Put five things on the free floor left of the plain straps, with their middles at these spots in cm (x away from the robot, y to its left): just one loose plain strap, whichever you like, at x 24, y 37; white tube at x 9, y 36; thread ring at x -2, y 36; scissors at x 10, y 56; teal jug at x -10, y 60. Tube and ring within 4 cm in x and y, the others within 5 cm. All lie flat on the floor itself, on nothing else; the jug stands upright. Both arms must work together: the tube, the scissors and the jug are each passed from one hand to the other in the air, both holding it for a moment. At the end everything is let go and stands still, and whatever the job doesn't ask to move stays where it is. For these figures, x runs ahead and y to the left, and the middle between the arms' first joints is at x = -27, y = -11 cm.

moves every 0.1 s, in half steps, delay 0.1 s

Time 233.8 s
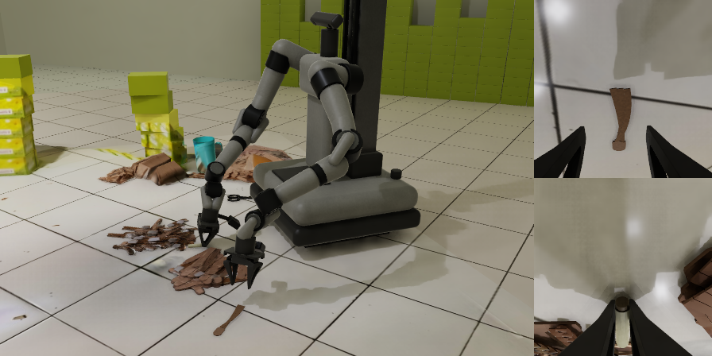C520 R442717680479598496519500402011e486619749 L479703590490597477592500460049e554611630

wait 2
R499484502
R499468502
R496442501
R493426502
R492438504
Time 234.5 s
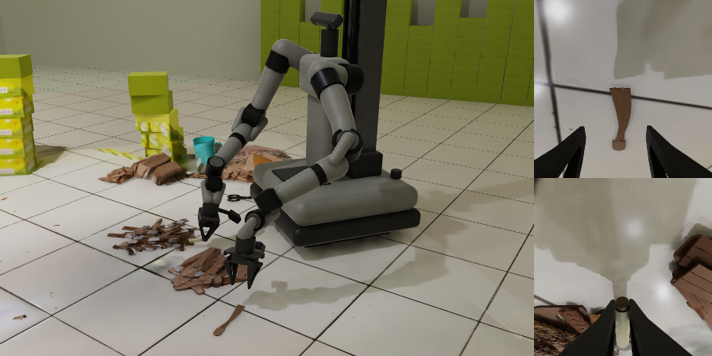C520 R443710680480598496518500402011e485619753 L479703590490597477592500460049e554611630

R494458506
R498484506
R499494504
R501496498
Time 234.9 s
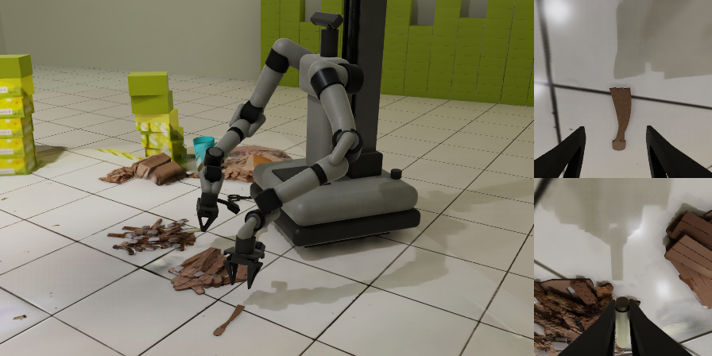C520 R442703681480598497518500402011e483618758 L479703590490597477592500460049e554611630

R500496500
R501496498
R498496499
hold
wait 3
